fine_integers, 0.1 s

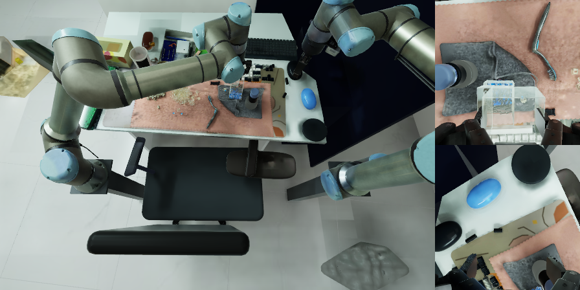R 409 -320 244, 0 1 -100, -86 51 0, 87. L 435 -54 159, 0 0 -100, 14 99 0, 64. Camera -176 15 957, 33 0 -94, 1 -100 0
40866,-32040,24363,-15524,27277,70,8718,43515,-5423,15878,-2228,-31307,75,6402

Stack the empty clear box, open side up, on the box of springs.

40871,-32035,24364,-15515,27283,70,8760,43650,-7599,15505,-2245,-31302,43,2367
